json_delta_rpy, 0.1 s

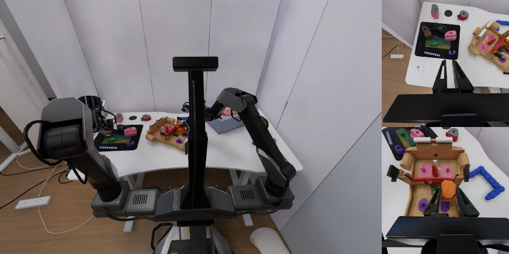R 419 55 95, 42 71 -57, 86 -52 -1, 33. L 235 383 220, 75 12 -66, 16 -99 0, 13. Camera -367 25 673, 79 -2 -61, -3 -100 0

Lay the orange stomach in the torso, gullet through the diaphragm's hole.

{"right": {"position": {"x": 0.4, "y": 0.4, "z": -2.3}, "grip": 0.22}, "left": {"grip": 0.14}}
